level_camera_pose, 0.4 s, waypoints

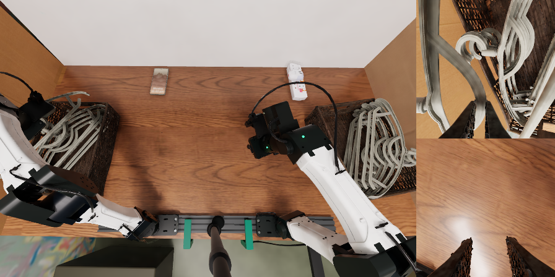R 158 610 210, -23 93 28, 90 10 42, 31. L -584 540 249, -51 83 20, 72 55 -42, 11. Camera 791, -1 93 36, 100 1 0
R539652302477593528590510542031 L354635312449583520572555458011

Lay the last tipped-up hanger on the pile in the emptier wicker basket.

R540653303477593529590509542032 L354639314452585522574553457000
